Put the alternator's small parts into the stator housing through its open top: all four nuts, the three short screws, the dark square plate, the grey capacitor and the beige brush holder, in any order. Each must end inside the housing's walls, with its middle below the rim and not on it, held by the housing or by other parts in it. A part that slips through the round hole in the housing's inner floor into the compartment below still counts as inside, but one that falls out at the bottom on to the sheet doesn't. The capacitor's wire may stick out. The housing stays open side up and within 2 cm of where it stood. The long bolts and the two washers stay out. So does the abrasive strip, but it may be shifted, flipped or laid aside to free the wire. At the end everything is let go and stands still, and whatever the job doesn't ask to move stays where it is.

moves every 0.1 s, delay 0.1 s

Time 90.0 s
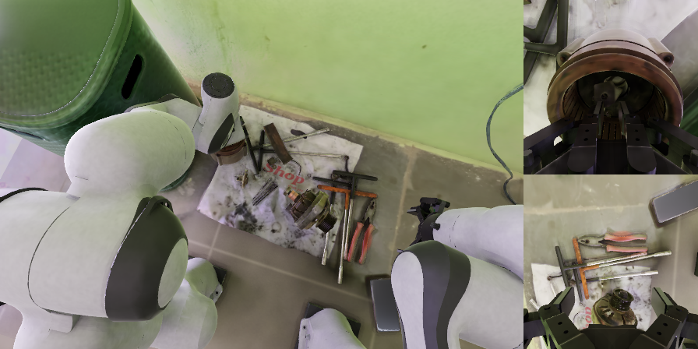C577 R583649251501600503466503406085e542569137 L469710331489599503410492458019e455569247

hold
hold
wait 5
L499487499
L499475499
L501458497500496499500
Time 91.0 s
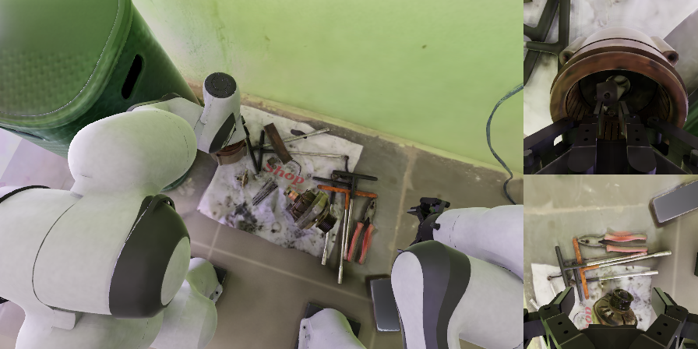C577 R583649251501600503466503406085e542569137 L470710332489599504410492458019e455569246

L503443493499491499500
L514445482498487498500
L527452472498484496500
L533467467498485495500
L538483461497485495494
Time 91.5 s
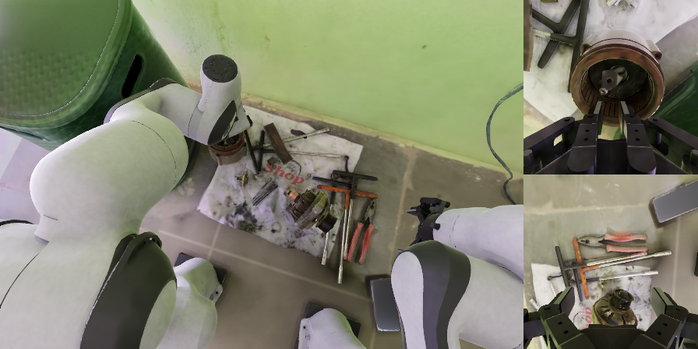C577 R583649251501600503466503406085e542569137 L472694332488599504415492448019e454565237

L539495457497484495494
L538500456497484495495
L538505455497483495500
L538508456497483494500
L537510458498483494500
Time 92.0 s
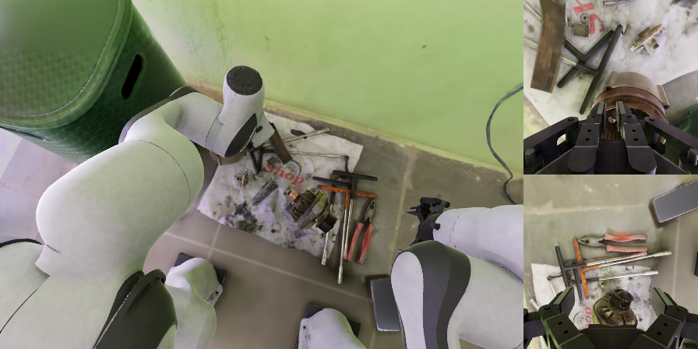C577 R583649251501600503466503406085e542569137 L486694321490599502427494432013e455563231

L535515461499483494500
L534520463499482494500
L532523466499482494500
L528531470499482494500
L526538474499482495500
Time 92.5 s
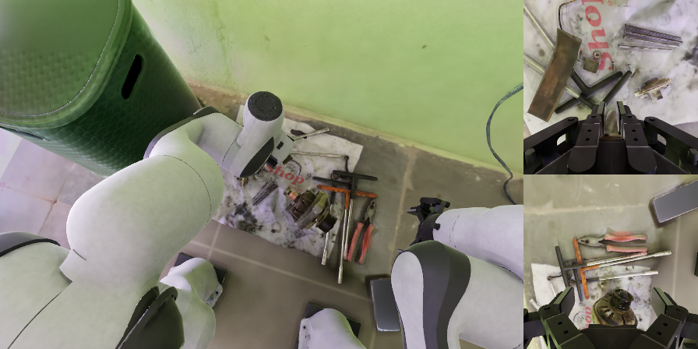C577 R583649251501600503466503406085e542569137 L498700310493600501442497418013e458563231

L523542477498483495500
L518543482498485495500
L513539487498487496500
L508534491498489497500
L505525493499491497500
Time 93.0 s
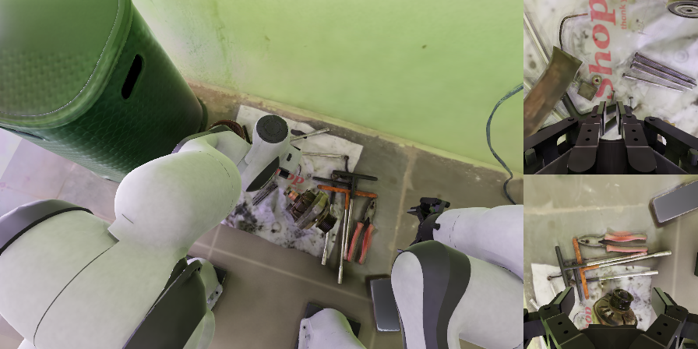C577 R583649251501600503466503406085e542569137 L505713304497600501458499409013e462566238

L504520496499494498500
L502516497499497498500
L501514497
L501512498
L501512499
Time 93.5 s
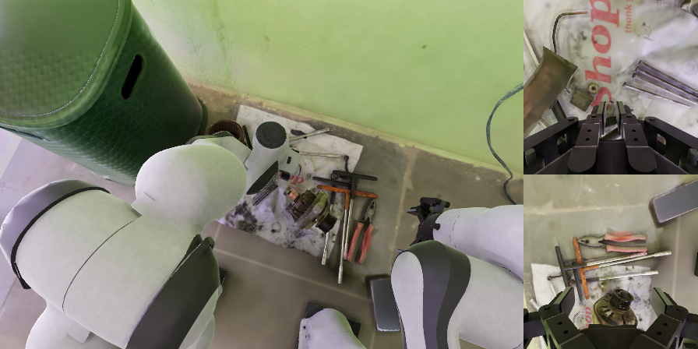C577 R583649251501600503466503406085e542569137 L506720303499600500463499407013e465569244

L501513499
L501513499
L502512499
L502509499
L502506500
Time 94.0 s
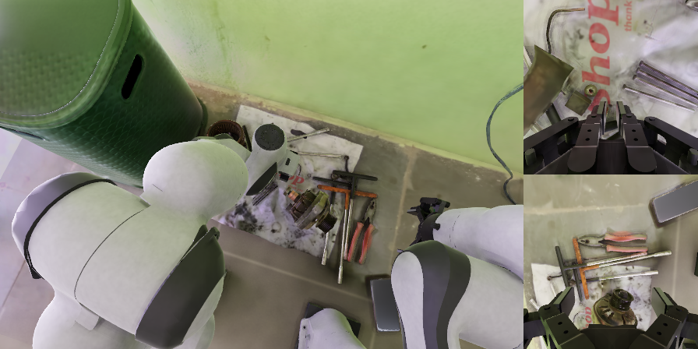C577 R583649251501600503466503406085e542569137 L505723303499600499463499407014e466571246

L502504501
L502503501
L502503501
L502503501
L501503501
L501502500
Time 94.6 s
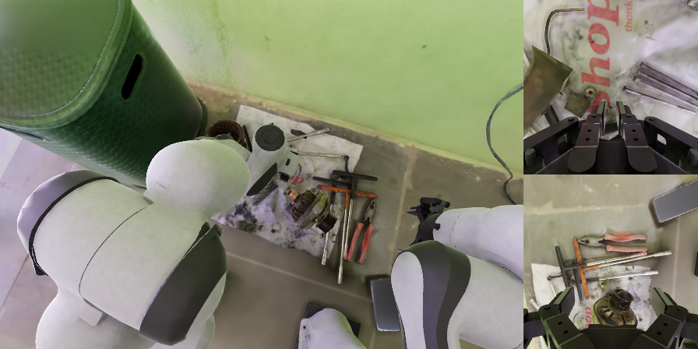C577 R583649251501600503466503406085e542569137 L506724303499600499463499407014e466571247

hold
hold
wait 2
L501502500
L501504500
L501506501
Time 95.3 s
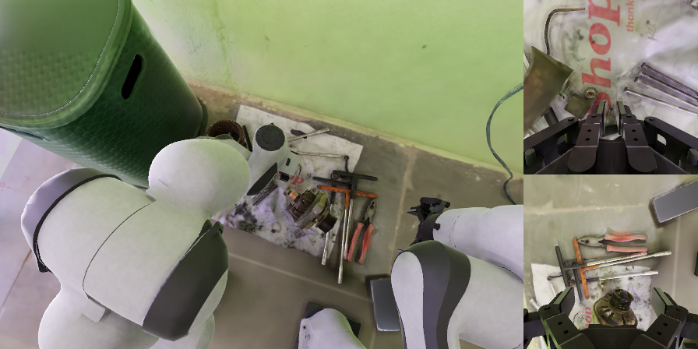C577 R583649251501600503466503406085e542569137 L506724303499600499464499407014e467572247

L501508501
L501508501
L500508501
L500506501
L500505500
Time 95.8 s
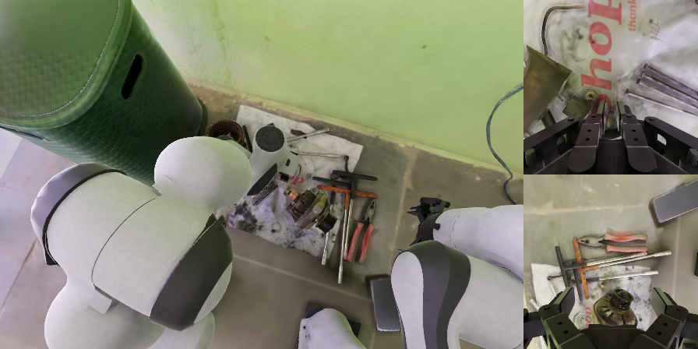C577 R583649251501600503466503406085e542569137 L506727303500600499464499407014e468573249

L500504500
L501503500
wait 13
L501501500
L501499500
L501499500500500501487
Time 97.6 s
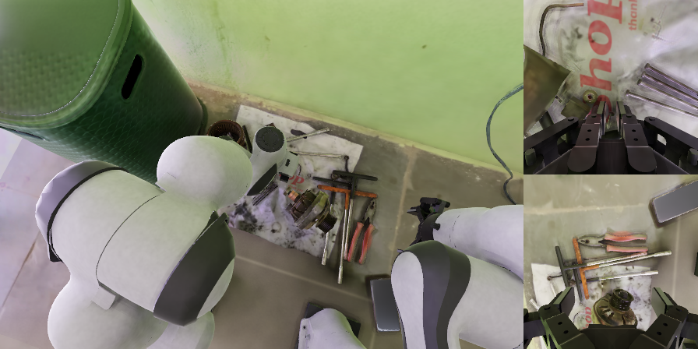C577 R583649251501600503466503406085e542569137 L506728303500600499464499407014e468573250

L500499500500500501487
L500499500500500500488
L500499500500500500494
L499500500500500500494
L499499500500500500494
L499495500
L499490500
L499479500
L499469499
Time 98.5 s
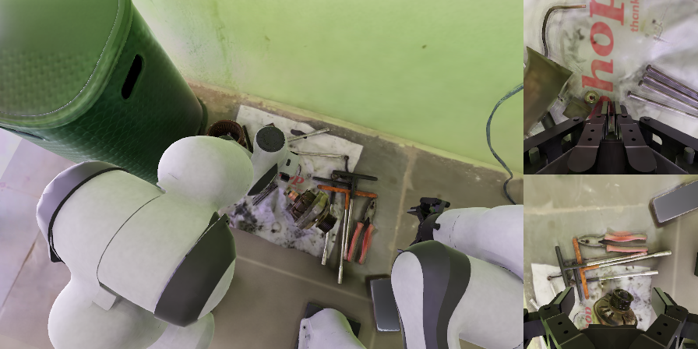C577 R583649251501600503466503406085e542569137 L506727304500600500464500407006e468573249

L498461498
L497456496
L496464494
L495474492
L494485491
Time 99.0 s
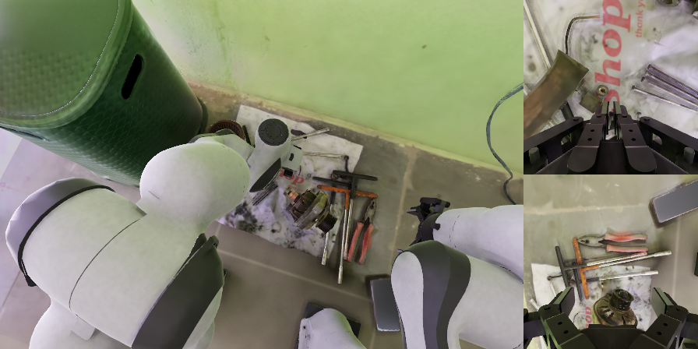C577 R583649251501600503466503406085e542569137 L508718306499600501465501406006e466569244

L493492489
L492494489
L493494489
L493493492
L495492495
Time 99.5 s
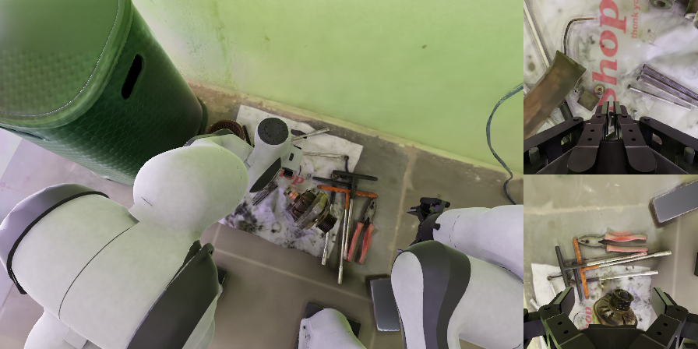C577 R583649251501600503466503406085e542569137 L507717304499600500465499406006e464568242

L497493497
L499496499
hold
L501502500
L502503501
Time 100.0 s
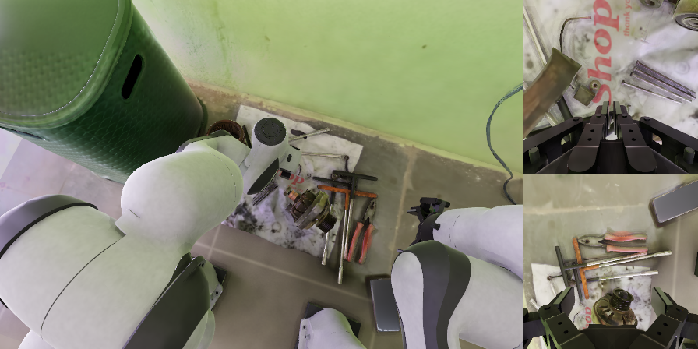C577 R583649251501600503466503406085e542569137 L506714303499600500464499407006e463567239

L502503501
L502503501
L502503501
L502503501
L502503501
L502503501
L500490503500502501494
L498477504500504501494
L488459512500507502494
L479443520501510502494
L464438530502511502494
L452440536502511502494
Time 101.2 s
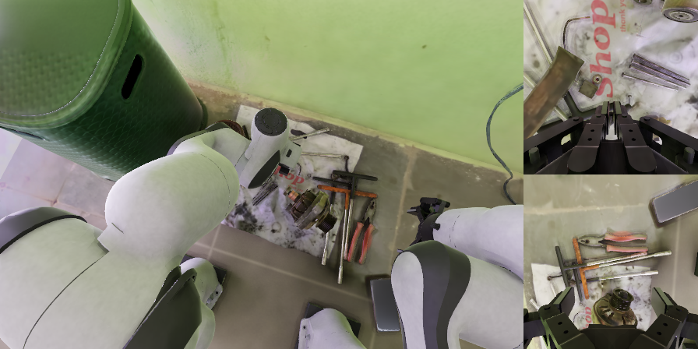C577 R583649251501600503466503406085e542569137 L504706306498600498457497410006e460565235

L448455536502509502494
L451470533501508502494
L455480531501508502494
L470489521500506502494
L470495522501506503494
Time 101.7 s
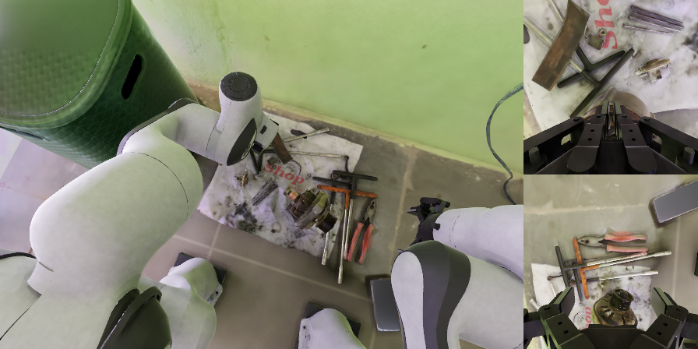C577 R583649251501600503466503406085e542569137 L487693318497600500446498416006e454562228

L468500525501506503494
L462503530501507504494
L462517531501508504494
L467528529501508505494
L474533525501508505494
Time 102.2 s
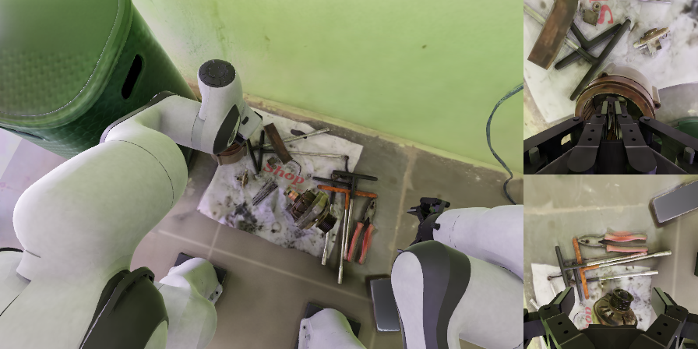C577 R583649251501600503466503406085e542569137 L477693325497600500440498420006e453563231

L484534519502506505494
L490530516502504504494
L492524513503503504494
L492519512503503503494
L492514512503502503494
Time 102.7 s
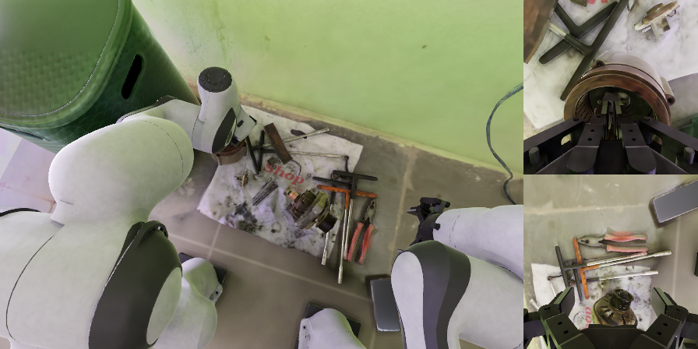C577 R583649251501600503466503406085e542569137 L474704327495600499437496423006e454566241

L492511512503502503494
L492510512503502503494
L492510512503502503494
L492511512503502503494
L492510511503502503494
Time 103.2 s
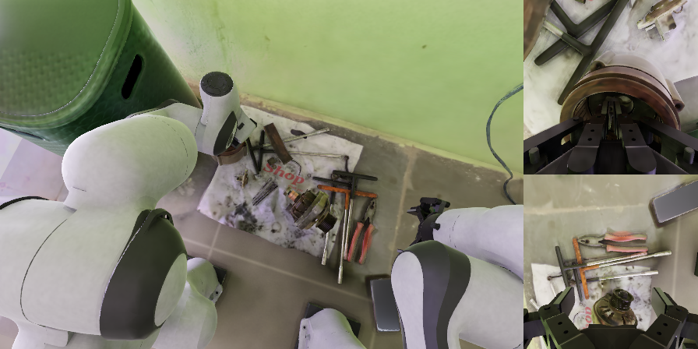C577 R583649251501600503466503406085e542569137 L474708327495600499436497423006e455568244

L492507511503502503494
L491504511503502503494
L491502512503502503514
L492501512503502503509
L493502510502501503509
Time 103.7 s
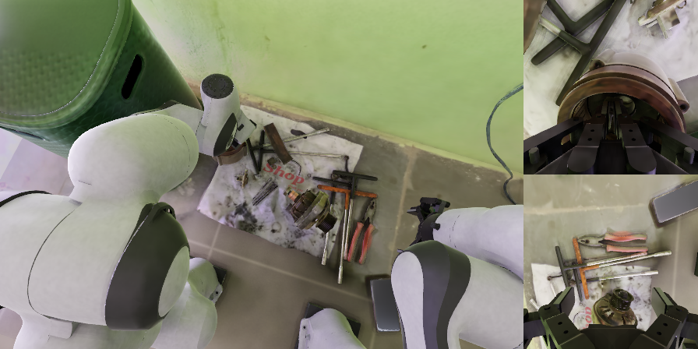C577 R583649251501600503466503406085e542569137 L473710328495600500435497424011e455568245

L496502506
L499502503
hold
hold
L501499499
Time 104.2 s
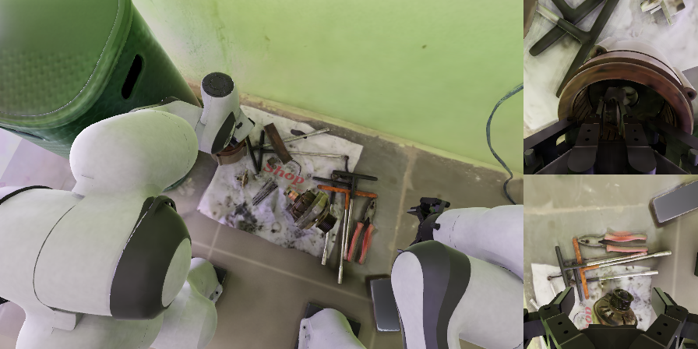C577 R583649251501600503466503406085e542569137 L471711330492600502435496424015e456569247

L501499499
L501499499
L501499499
L501499499
L501499499
L501499499
L501499499
L501487499
L501474499
L502454497500499500500
L502436493500498500500
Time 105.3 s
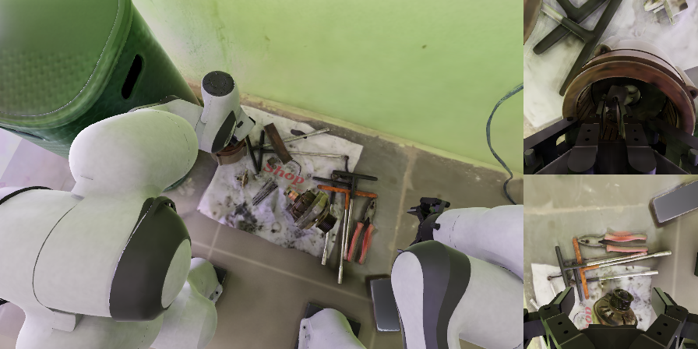C577 R583649251501600503466503406085e542569137 L472709332492600502435497424015e455568245

L509427482500496499500
L517425471500496499500
L525442460499496498500
L530461452499496498500
L531477449498496498500
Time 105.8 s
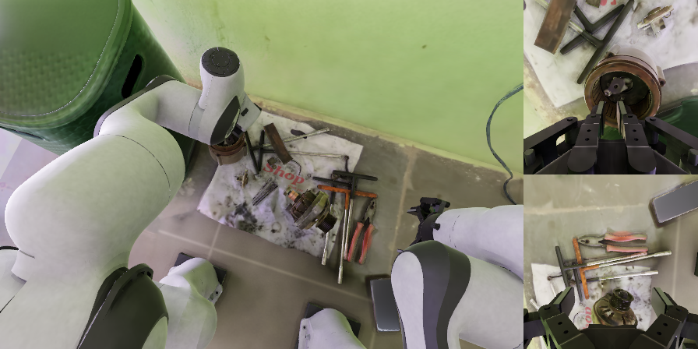C577 R583649251501600503466503406085e542569137 L476686329491599505438498422015e453563230

L531493447497496498500
L530501448497496497500
L529505449497496497500
L528512451498495497500
L527517454499495496500
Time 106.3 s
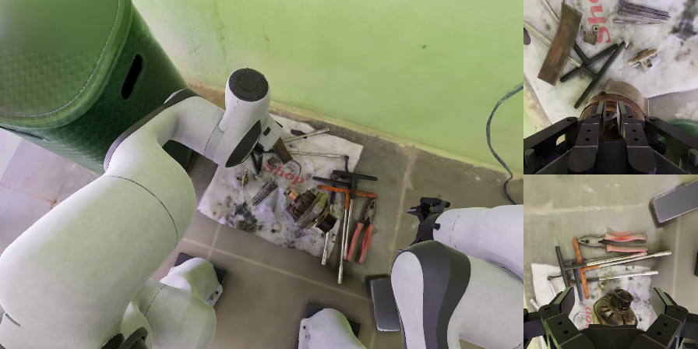C577 R583649251501600503466503406085e542569137 L489684315490599504441497419015e452561220

L526521457499495496500
L521529462499496496500
L518534467499496496500
L516539472499495496500
L512546478498495497500
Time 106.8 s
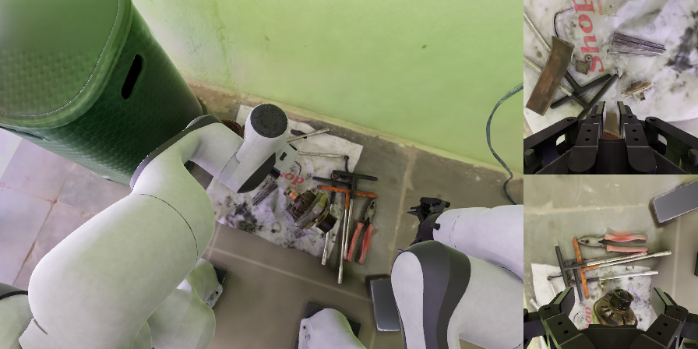C577 R583649251501600503466503406085e542569137 L498693303491599505444499417015e454561220

L509551483498495498500
L507553488498496499500
L504550492499497499500
L502545495
L500537497499498499500
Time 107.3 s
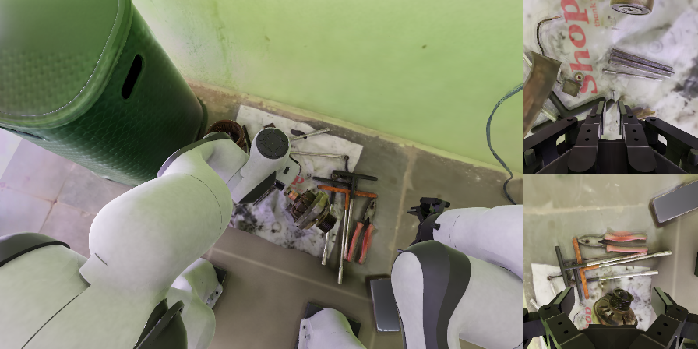C577 R583649251501600503466503406085e542569137 L501709298493600504448500414015e459563230

L498527499
L497521501
L497517503
L498515503
L498514503
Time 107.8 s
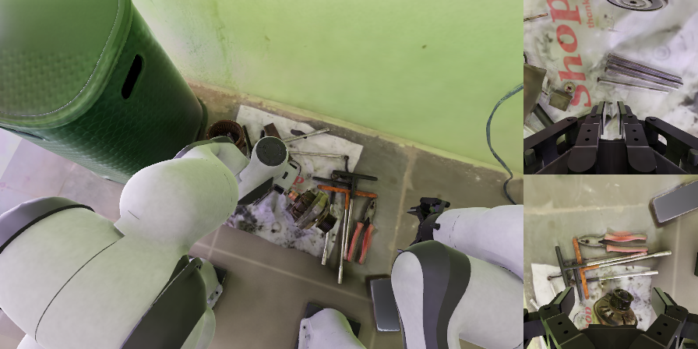C577 R583649251501600503466503406085e542569137 L501718296493600504450500414015e462567239

L499514503
L500514503
L500514503
L500512503
L499509503
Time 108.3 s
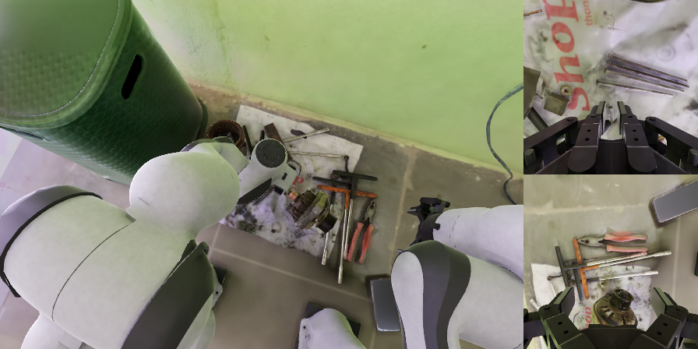C577 R583649251501600503466503406085e542569137 L501722296494600504450500414015e463568242

L499507503
L499505503
L499504503
L499503503
L499503502
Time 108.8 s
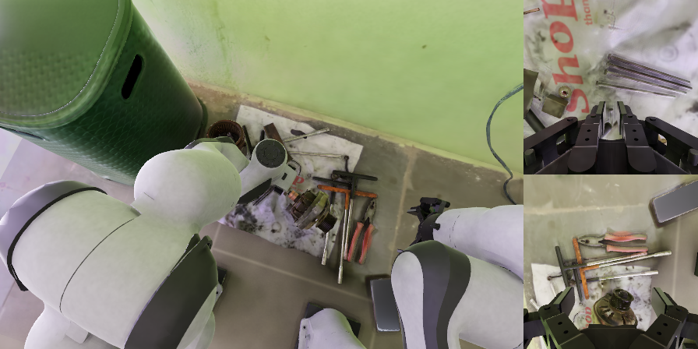C577 R583649251501600503466503406085e542569137 L501723297493600503450500414015e464569243

L499503502
L500502501
hold
hold
hold
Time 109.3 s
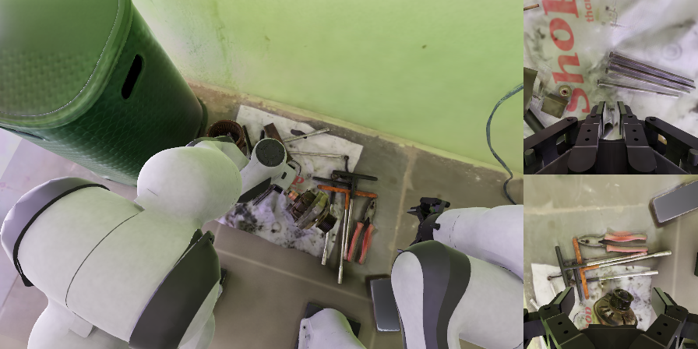C577 R583649251501600503466503406085e542569137 L501724297493600503450499413015e465570245

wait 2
L499502500
L499504500
L499506499
L500508499
L500508499
L500507499
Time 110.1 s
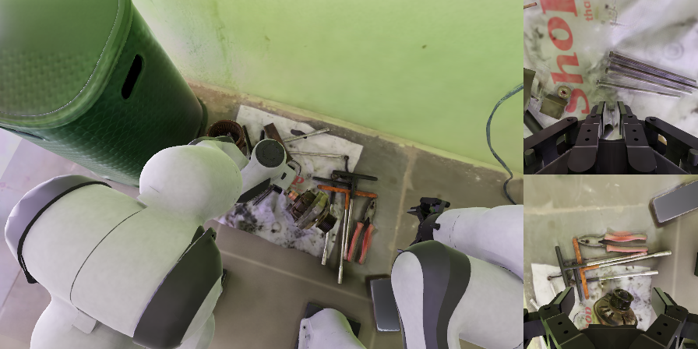C577 R583649251501600503466503406085e542569137 L501725297493600503450500414015e465570245

L500506500
L501505501
L501504501
L501503501
L501503501
